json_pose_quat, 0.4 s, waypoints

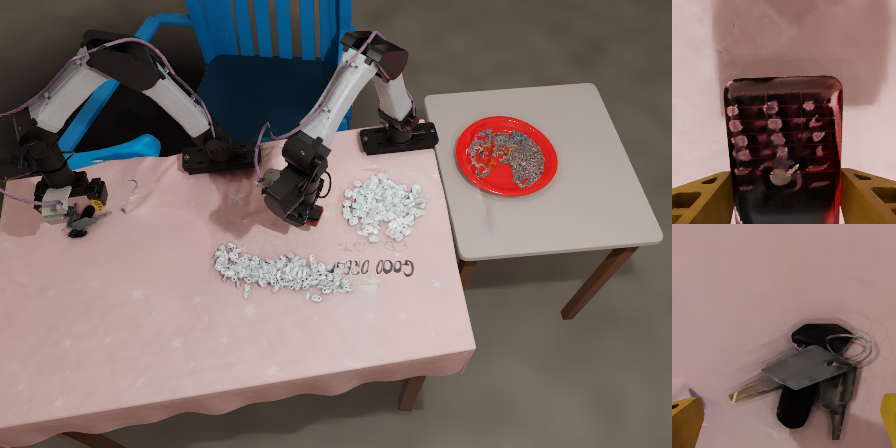R 147 -561 136, 23 3 -97, 2 -100 -3, 93. L 214 -49 135, -17 -15 -97, -87 48 8, 51. Camera 933 -42 1239, -52 6 -85, 13 99 -1
{"right": {"position": [0.147, -0.561, 0.136], "rotation": [0.015, -0.993, -0.007, -0.117], "gripper": 0.093}, "left": {"position": [0.214, -0.049, 0.135], "rotation": [0.112, 0.510, -0.853, 0.019], "gripper": 0.051}}

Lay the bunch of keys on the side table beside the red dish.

{"right": {"position": [0.136, -0.572, 0.136], "rotation": [0.004, -0.992, 0.004, -0.126], "gripper": 0.094}, "left": {"rotation": [0.112, 0.509, -0.853, 0.019], "gripper": 0.046}}
